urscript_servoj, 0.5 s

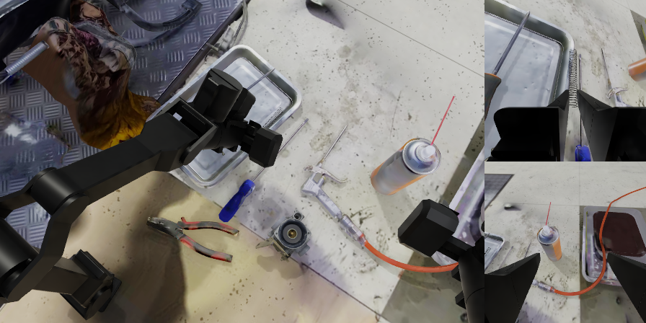R joints -1 70 73 -44 -1 0, 356 -235 271, 76 0 -65, -1 -100 -1, 86. L joints -11 96 55 -9 15 -16, 407 108 73, 56 -37 -74, -12 -92 36, 8. Camera 149 0 749, 27 15 -95, 49 -87 0
servoj([-0.0203, 1.2289, 1.2827, -0.7603, -0.0180, -0.0001]) # right
rq_move(1) # right
servoj([-0.1835, 1.6781, 0.9591, -0.1561, 0.2559, -0.2746]) # left
rq_move(231) # left

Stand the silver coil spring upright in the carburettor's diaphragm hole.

servoj([-0.2520, 1.6064, 0.9604, -0.2088, 0.2837, -0.6956]) # left
rq_move(255) # left
